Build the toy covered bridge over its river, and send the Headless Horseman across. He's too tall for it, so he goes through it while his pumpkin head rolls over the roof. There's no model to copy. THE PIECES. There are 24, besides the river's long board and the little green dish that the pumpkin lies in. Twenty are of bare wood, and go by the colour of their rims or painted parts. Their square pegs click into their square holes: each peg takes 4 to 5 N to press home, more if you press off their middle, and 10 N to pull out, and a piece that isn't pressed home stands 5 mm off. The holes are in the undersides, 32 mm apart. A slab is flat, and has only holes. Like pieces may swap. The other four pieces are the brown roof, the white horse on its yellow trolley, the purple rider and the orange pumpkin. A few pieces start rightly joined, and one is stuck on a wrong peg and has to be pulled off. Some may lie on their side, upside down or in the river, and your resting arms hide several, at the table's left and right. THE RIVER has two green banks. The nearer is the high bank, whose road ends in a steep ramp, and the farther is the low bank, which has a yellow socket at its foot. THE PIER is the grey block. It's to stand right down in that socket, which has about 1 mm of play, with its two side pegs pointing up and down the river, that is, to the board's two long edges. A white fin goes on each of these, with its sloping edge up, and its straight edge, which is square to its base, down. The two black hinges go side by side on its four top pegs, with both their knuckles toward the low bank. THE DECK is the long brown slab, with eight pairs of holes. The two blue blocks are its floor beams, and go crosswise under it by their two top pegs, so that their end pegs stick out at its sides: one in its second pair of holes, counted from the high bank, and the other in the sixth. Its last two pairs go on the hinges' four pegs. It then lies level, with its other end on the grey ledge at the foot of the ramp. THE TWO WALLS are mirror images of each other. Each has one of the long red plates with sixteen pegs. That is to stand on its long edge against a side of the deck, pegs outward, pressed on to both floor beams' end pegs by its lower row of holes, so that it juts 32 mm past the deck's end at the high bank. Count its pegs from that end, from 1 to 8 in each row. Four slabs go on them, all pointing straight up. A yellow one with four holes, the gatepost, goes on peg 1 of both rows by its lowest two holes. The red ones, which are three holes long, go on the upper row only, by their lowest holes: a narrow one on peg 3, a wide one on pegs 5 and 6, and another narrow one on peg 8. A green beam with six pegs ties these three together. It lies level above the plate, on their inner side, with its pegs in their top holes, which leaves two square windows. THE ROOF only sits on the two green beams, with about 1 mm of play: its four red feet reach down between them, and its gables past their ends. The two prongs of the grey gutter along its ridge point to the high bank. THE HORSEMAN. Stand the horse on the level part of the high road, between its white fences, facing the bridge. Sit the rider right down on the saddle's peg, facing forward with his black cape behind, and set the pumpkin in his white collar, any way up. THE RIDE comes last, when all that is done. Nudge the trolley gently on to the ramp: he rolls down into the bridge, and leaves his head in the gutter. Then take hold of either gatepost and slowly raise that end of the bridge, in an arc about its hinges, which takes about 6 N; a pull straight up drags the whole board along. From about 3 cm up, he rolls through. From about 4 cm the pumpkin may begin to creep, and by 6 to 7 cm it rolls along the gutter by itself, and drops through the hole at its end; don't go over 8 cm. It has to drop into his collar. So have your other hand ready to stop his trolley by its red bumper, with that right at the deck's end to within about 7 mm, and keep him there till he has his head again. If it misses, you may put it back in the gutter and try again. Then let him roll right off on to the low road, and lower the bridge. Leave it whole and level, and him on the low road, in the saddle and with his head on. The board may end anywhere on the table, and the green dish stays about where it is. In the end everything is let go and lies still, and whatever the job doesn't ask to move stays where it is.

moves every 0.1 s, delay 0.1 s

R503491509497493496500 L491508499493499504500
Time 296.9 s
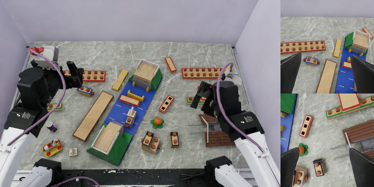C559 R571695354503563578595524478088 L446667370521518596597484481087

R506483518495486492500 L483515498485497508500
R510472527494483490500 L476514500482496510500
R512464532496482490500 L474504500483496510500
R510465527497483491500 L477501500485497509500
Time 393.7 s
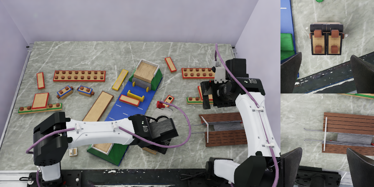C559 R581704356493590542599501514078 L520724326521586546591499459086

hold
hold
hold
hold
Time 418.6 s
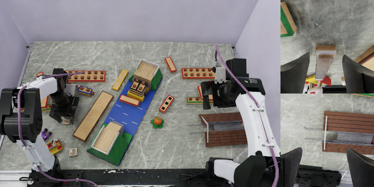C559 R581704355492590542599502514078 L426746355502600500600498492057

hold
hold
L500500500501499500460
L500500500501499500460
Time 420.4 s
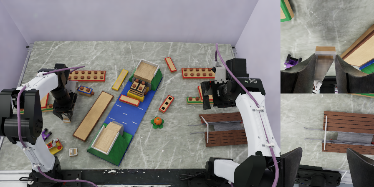C559 R581704355492590542599502514078 L433736358502600499600498493031

L545472505500495500490
L530481502499494500490
L532485503499493501490
L536489503498491501490
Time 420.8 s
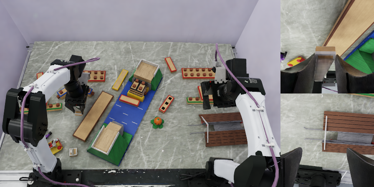C559 R581704355492590542599502514078 L444729359502600501600498495031

L544489505499490500490
L536491505499492500490
L535493502500490500490
L537494501499487500490
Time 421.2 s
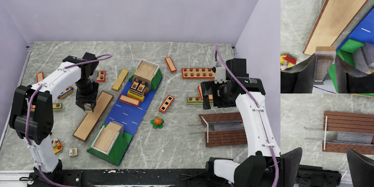C559 R581704355492590542599502514078 L455727361502600501600498501031

L546495500499486500490
L537495501500489500490
L537496499500488500490
L537497496500486501490
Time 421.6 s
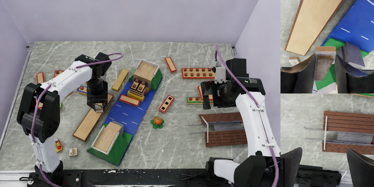C559 R581704355492590542599502514078 L467726360502600500599498510031

L546497496500486500490
L551498493500486500490
L550498491500485501490
L547498490500484501490
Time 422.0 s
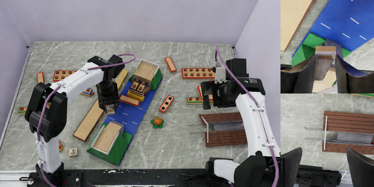C559 R581704355492590542599502514078 L481726358503600501598497520031

L547499488500484501490
L546501486500485501490
L545502485500485501490
L531502490500488501490
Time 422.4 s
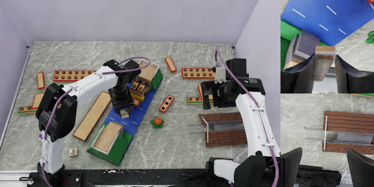C559 R581704355492590542599502514078 L495727353504600501595496530031

L530503489500488501490
L532504487501487501490
L540505484501487500490
L533504486501490501490
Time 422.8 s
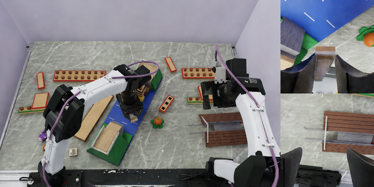C559 R581704355492590542599502514078 L504728349503600500592497539031

L533506486501490500490
L533508486502488500490
L538511482502488500490
L533508485502491499490
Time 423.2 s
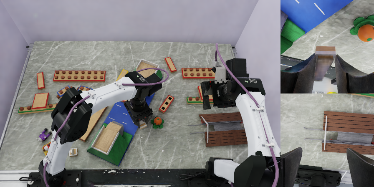C559 R581704355492590542599502514078 L513731342503600499588498547031

L533510485503492499490
L530510488503491498490
L531512487503492498490
L530512486503493498490
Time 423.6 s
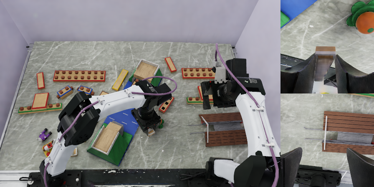C559 R581704355492590542599502514078 L521734337503600500586497552031

L523508491503495499490
L516508496503496499490
L511509499502497500490
L508512499
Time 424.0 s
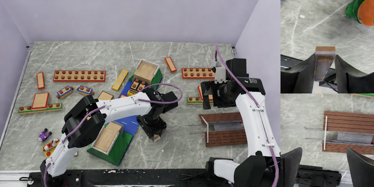C559 R581704355492590542599502514078 L525737333504600500584496554031

L506514497
L505514495501500502490
L503515494501501503490
L502516493501501503490
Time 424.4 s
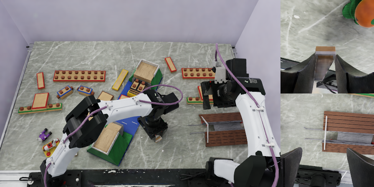C559 R581704355492590542599502514078 L527739333505600501584496555031

L501516493501501503490
L501512495
L500510497
L500508498
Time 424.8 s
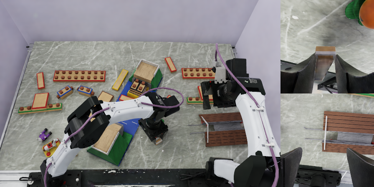C559 R581704355492590542599502514078 L527741332504600500584496554031

L500507498
L499507498501500503490
L499507498501500503490
L499506498
L500503499
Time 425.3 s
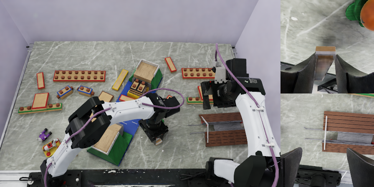C559 R581704355492590542599502514078 L527743331503600501584497554031

hold
hold
hold
hold
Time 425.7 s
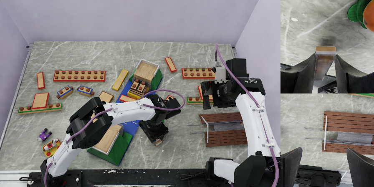C559 R581704355492590542599502514078 L527743331502600501584498554031

L501499501
L501499501
L501499500
L501499500
L501499501
hold
L501499501
L501499500
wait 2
L501503500
L501508500499499501490
L500510500
L500511500
L500507500
L501503500
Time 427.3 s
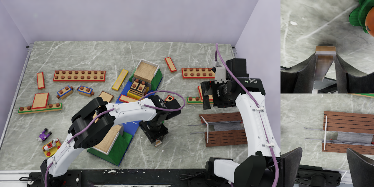C559 R581704355492590542599502514078 L527746331500600501584499554031

L500502500500500499516
L500502499500500499516
L499502499500500500515
L499502499
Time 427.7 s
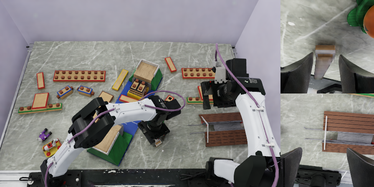C559 R581704355492590542599502514078 L528746332501600501584498554046

L498502498
L498502498
L498502498
R490504497497506505460 L498502498
R481508493494512510460 L498502499
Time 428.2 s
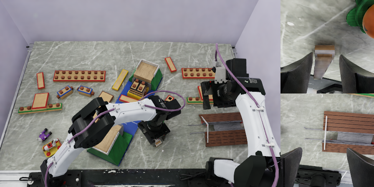C559 R581704355492590542599502513067 L527746332501600501584498554046

R471512489491517515465 L498501499
R465517486488519517492
R462521482485520518495 L495488497499500502500
R462522481483521517500 L492476495498500503500
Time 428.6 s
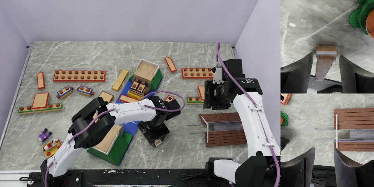C559 R573706354487591539599515497033 L527746331500600501584499554046

R463522481481522516500 L493462497498500502500
R463522481480522515500 L496449499
R465522480480522513500 L499438502501499497500
R466521480481521512500 L498433502502499494500
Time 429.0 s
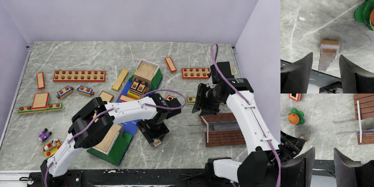C559 R563711350481594529593526476032 L526740331497600499584503554046

R474517483484517509500 L497440502502499494500
R476516485485516507500 L489441501504499491500
R477516486485516506500 L483444501505498489500
R476516485485515505500 L478447500505498488500
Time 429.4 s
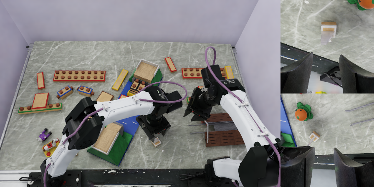C559 R556714347478595521586529459032 L524727329502600501584498554046

R476516485485515505500 L474448501505498487500
R477516487485515504500 L472453503505498487500
R477516487485515504500 L470457501505498487500
R483514489488512503500 L479467501504499489500
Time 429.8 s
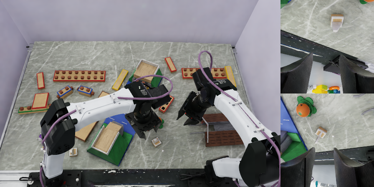C559 R550718344476596513579527445032 L514715328510599506581488557046

R483513488488512502500 L479467500505500488500
R482513488488512501500 L476468500505501488500
R479515486486513501500 L468467499506501487500
R484514487488511501500 L475469501506501488500
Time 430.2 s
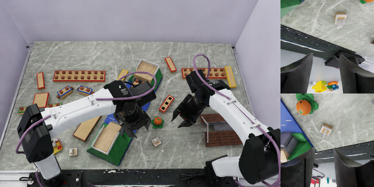C559 R545720342475596508572524435032 L505708327518598510579480558046

R485514487487512500500 L475469502509502488500
R483514487487513500500 L473473502510503489500
R479516485485513499500 L465475501512503490500
R484514486487510499500 L474478503510503491500
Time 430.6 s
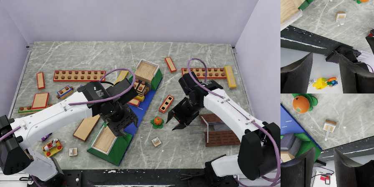C559 R540722340475597502565519426032 L495701326526595517576469558046

R485513487488511499500 L474478503513503492500
R485513487488511498500 L471482505516503494500
R481515485487512498500 L462484505518503495500
R486514486489509498500 L471483507516502496500
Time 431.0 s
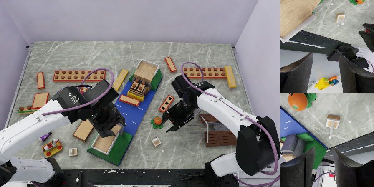C559 R534725338475597497558512420032 L485697325532591526574459553046

R490518486490507497500 L470483509518502498500
R494522485491504496500 L467489510519502502500
R494526482490502496500 L461493510519502504500
R497522484491501496500 L455491513522501507500
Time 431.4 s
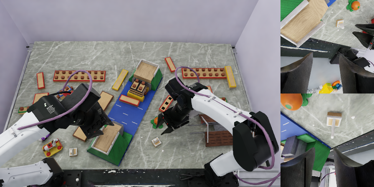C559 R531729336476597493554507416032 L475695325533586538573451547046

R499514488494501497500 L454491515522501511500
R501508491495501498500 L462496513518501512500
R502506490496500498500 L466500515514502517500
R502506489495500498500 L468503517512503521500
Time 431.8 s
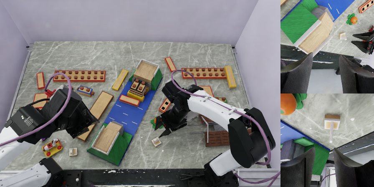C559 R530731336476597492554506416032 L464693328527581553577449539046

R503507489495500498500 L472510522505506523500
R502506490495500498500 L475515526500507523500
R502505492496500498500 L482524530492507521500
R501502495 L489528531488509518500
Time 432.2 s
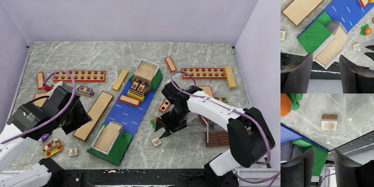C559 R530732334477597489553503416032 L456699333510586550587468538046

R501501497 L495516524493508511500
R502500498 L501512522495508506500
R502500498 L504506522498507503500
L504509523497506503500
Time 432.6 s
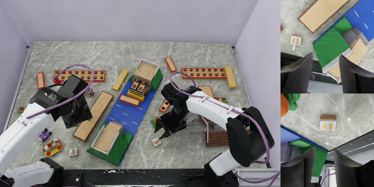C559 R530732334478597488553502416032 L454708338499593536592486538046

L504509523497505503500
L505505521499504501500
L505501519500504500500
L505499517501503499500
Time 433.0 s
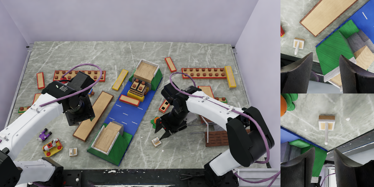C559 R531732333478597488554501416032 L454714341495596528593495536046

L504499516501502499500
L504498515501502499500
L504499515501502499500
L504499516501502499500
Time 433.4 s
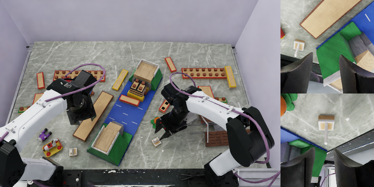C559 R531732333478597488553501416032 L454717342493597524593498536046

L504497515
L504494514503502498500
L504492513504502498500
L504491512504502498500
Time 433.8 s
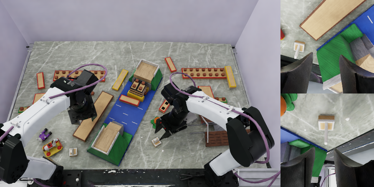C559 R531732333478597488553501416032 L454718343492597522593500536046

L504491512504502498500
L504491512504502498500
L503493510503501498500
L502496506
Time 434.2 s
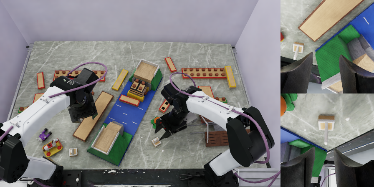C559 R531732333478597488553501416032 L455716345493597525594498535046

L501499502
hold
hold
hold
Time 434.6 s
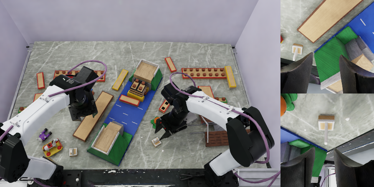C559 R531733333478597487553501416032 L455716346494597525594497535046

hold
R499507500
R498513499
R497518499501501500500
R495518501
R493517503501502501500
R493512505
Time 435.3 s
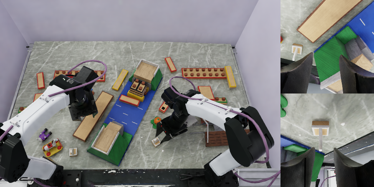C559 R532737331479597486553499415032 L455716346494597525594497535046

R494511505
R494510504
R495512503
R495513502
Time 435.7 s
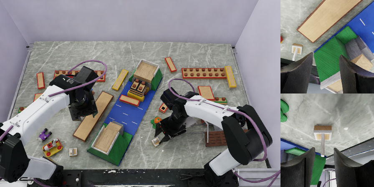C559 R531740332478597487552500415032 L455716346494597525594497535046

R495512502
R495508503
R495505503
R495503503
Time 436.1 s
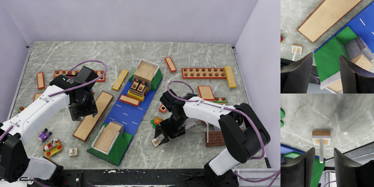C559 R531742331479597487552500415032 L455716346494597525594497535046

R496503502
R497503502
R497503502
R498502501
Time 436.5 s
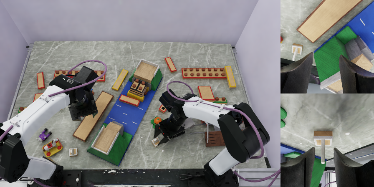C559 R530742332478597487552500415032 L455716346494597525594497535046

hold
hold
hold
hold
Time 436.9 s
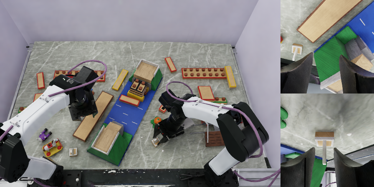C559 R530743332478597488552501415032 L455716346494597525594497535046

hold
R501500500500501500468
R500500500500501500468
R500500500500501500480
R500499500500500500495
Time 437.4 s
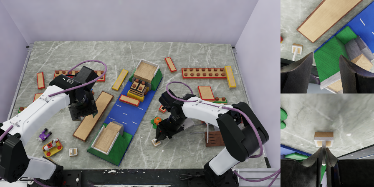C559 R530743332478597488551501414005 L455716346494597525594497535046

R500499500500500500495
R500499500500500500495
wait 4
R503487496499499500495 L510502511499505498460
R506474491497497499495 L520503522498509496460
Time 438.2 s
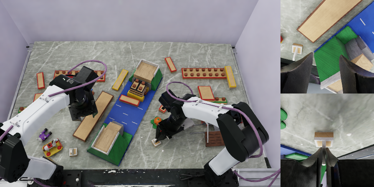C559 R530743332478597487551500414005 L455716346494597525594497535033

R506471491497497499495 L522504524498510496467
R504460497500493503495 L525505528498512495495
R503455502503490507495 L526504529498512494500
R503450504504487510495 L530504534498513494500
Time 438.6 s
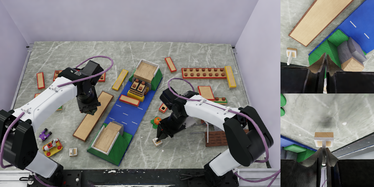C559 R530734331477596486555501416005 L461717353498598521596496527000

R503461504504490508495 L522503525499510495500
R504462506505489508495 L522504524499511495500
R504461506506488509495 L523503525498511495500
R503456511508488511495 L527503531498512495500
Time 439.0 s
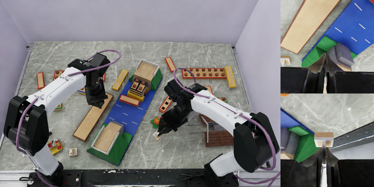C559 R530724333471595488562509422005 L468719362504598519598492519000

R502451515511486513495 L529507533497513495500
R502452515513485513495 L528508529496514495500
R503459512512486512495 L525506524496513496500
R503461513514485512495 L525505524496513496500
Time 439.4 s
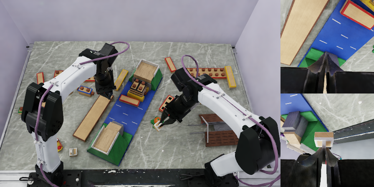C559 R530711339460592495567526430005 L477721375511598516599488510000

R503460515516484513495 L525505524496513496500
R502467512514486511495 L519504517496510497500
R502468515517485512495 L518505517497509496500
R502469515518484512495 L518505517497509496500
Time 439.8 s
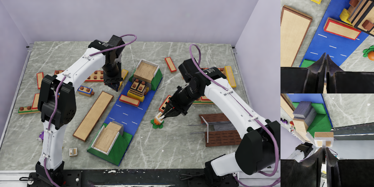C559 R531703343452588500571539442005 L483722384514598513599485503000

R503468520522483513495 L518511520499508496500
R502467523525482514495 L517519519500507497500
R502472524527481514495 L508519506498506499500
R501474525530481514495 L506511503499504498500
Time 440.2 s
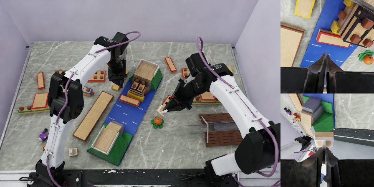C559 R532697348443582506573554458005 L487727390517598511599483499000

R500476527532481513495 L505502502501504498500
R500477527534482512495 L505497503502503497500
R500480527534482511495 L505497503502503497500
R501483526535482511495 L505497503502503497500
